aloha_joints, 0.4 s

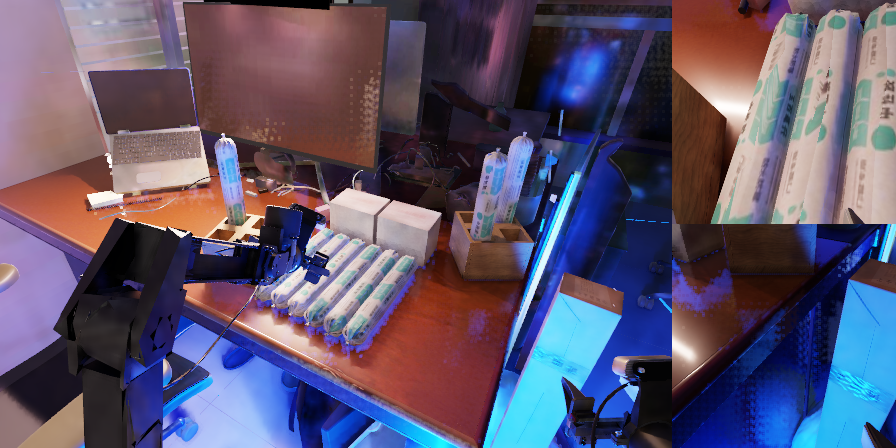R joints 1 1 0 -11 -1 -1, 240 -295 85, 97 4 -25, 4 -100 -1, 88. L joints -16 109 73 5 -9 16, 533 179 105, 84 -8 -54, -28 -91 -30, 72. Camera -127 79 588, 85 2 -53, 2 -100 -1
[-0.281, 1.898, 1.276, 0.087, -0.155, 0.273, 0.82, 0.023, 0.023, 0.000, -0.196, -0.018, -0.017, 1.00]

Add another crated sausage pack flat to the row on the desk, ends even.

[-0.010, 1.950, 1.202, 0.502, 0.259, 0.205, 0.82, 0.023, 0.023, 0.000, -0.196, -0.018, -0.017, 1.00]
